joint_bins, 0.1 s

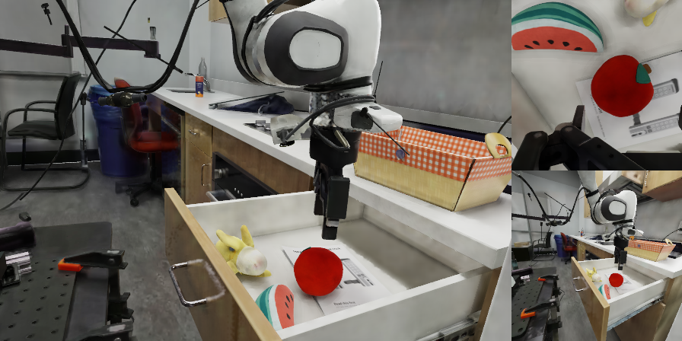R joints -7 19 3 -131 -2 151 21, 530 -33 -34, 0 0 -100, 39 92 0, 88. Camera 227 -467 207, 36 89 -28, 93 -36 6

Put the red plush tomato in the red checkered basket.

128 132 128 128 128 132 129 255
